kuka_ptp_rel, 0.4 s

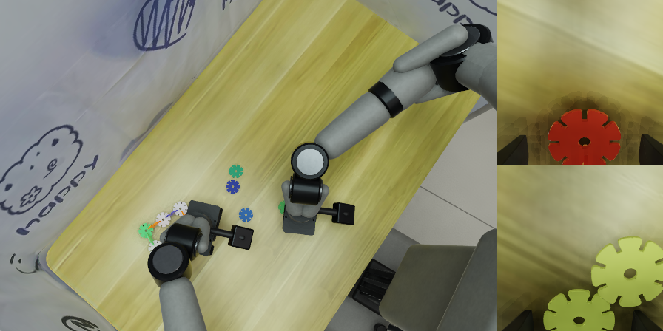R joints -43 36 -75 -109 -57 -45 -72, 258 -21 12, -8 -3 -100, -41 91 0, 47. L joints -49 39 -65 -85 -39 -32 -66, 418 119 25, -7 -3 -100, -31 95 -1, 54. Camera 330 91 875, 10 -17 -98, -86 -52 0

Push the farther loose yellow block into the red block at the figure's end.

R: PTP_REL {A1 0.02, A2 0.00, A3 0.01, A4 0.01, A5 -0.11, A6 -0.15, A7 0.21}
R: GRIP(41.9)
L: PTP_REL {A1 0.12, A2 0.05, A3 -0.05, A4 -0.06, A5 0.43, A6 -0.06, A7 -0.12}
L: GRIP(51.6)
